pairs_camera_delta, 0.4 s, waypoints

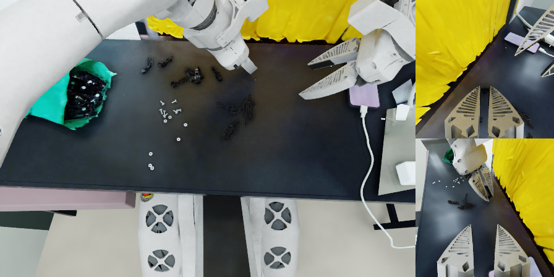R 221 -126 563, -46 15 88, 36 -87 34, 69. L 96 -176 626, 44 8 90, 52 79 -32, 24. Camera 549, -1 -37 -93

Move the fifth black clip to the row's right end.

R: position x=+0 y=+0 z=+0 grip=-1 | L: position x=+7 y=+0 z=+9 rotation rx=+0.2 ry=-0.2 rz=+0.1 grip=-3
